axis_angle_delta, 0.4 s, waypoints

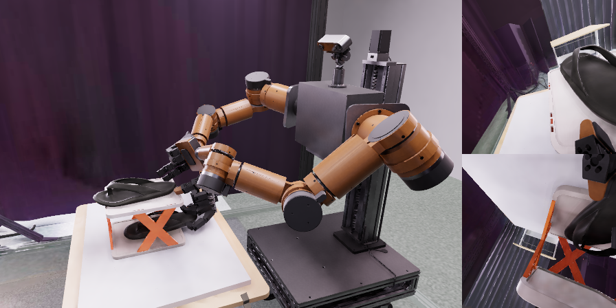R 657 -49 42, 88 -14 -46, -31 -89 -33, 37, tips -88 -71 150, -129 -151 141, -58 -109 136, -37 -90 43, -19 -109 35. L 710 -2 208, 75 27 -60, 48 -85 22, 115, tips -93 59 160, -149 177 143, -127 202 140, -37 90 43, -18 109 36. Base. Camera 856 1122 729, -30 -89 -34, -95 32 0

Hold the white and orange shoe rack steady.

right position: 0.8 0.2 -0.1; rotation: 0.06 -0.02 -1.00 0.5; gripper: 3.0; thumb: 0.0 0.1 0.1; index: 0.0 -0.1 0.0; middle: 0.0 0.0 0.0; ring: 0.0 0.0 -0.1; little: 0.0 0.0 -0.1
left position: 0.0 0.0 0.0; gripper: 11.5; thumb: 0.0 0.0 0.0; index: -0.1 0.1 0.0; ring: 0.0 0.0 -0.1; little: 0.0 0.0 0.0
base: 0.0 0.0 0.0
